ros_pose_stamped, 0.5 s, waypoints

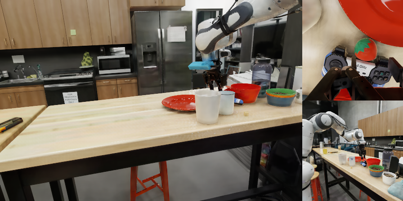R 610 -167 66, -8 -17 -98, 99 -13 -5, 55. Camera 22 625 307, 80 -53 -28, -57 -82 -6
pose: {position: {x: 0.6102, y: -0.1674, z: 0.0658}, orientation: {x: 0.747, y: 0.658, z: -0.087, w: 0.040}}
gripper: {position: 0.0552}

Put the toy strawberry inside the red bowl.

pose: {position: {x: 0.6036, y: -0.1648, z: 0.0218}, orientation: {x: 0.747, y: 0.659, z: -0.088, w: 0.033}}
gripper: {position: 0.0549}
